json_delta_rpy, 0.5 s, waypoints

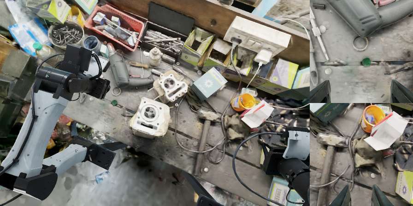R 298 -247 295, 47 16 -87, 35 -93 1, 23. L 270 341 199, 28 -2 -96, 2 -100 3, 61. Camera 184 74 844, 17 8 -98, 42 -91 0

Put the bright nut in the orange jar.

{"right": {"position": {"x": 28.0, "y": 126.0, "z": -78.7}, "rotation": {"roll": 0.2, "pitch": -3.1, "yaw": 23.1}, "grip": 0.23}, "left": {"position": {"x": 0.1, "y": -3.9, "z": -124.2}, "rotation": {"roll": 1.1, "pitch": 9.3, "yaw": 2.8}}}
